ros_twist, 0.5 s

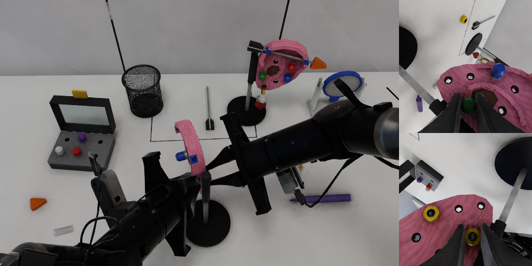R 299 -15 132, 7 78 -62, -80 -33 -50, 16. L 282 22 134, 77 -44 -46, 59 25 76, 15. Camera 2 0 623, 62 0 -78, -1 -100 -1

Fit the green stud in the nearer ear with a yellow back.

right_twist: {linear: {x: -0.003, y: 0.002, z: 0.001}, angular: {x: 0.01, y: 0.01, z: 0.02}}
right_gripper: {position: 0.031}
left_twist: {linear: {x: 0.001, y: 0.000, z: 0.000}, angular: {x: 0.02, y: -0.01, z: 0.00}}
left_gripper: {position: 0.030}
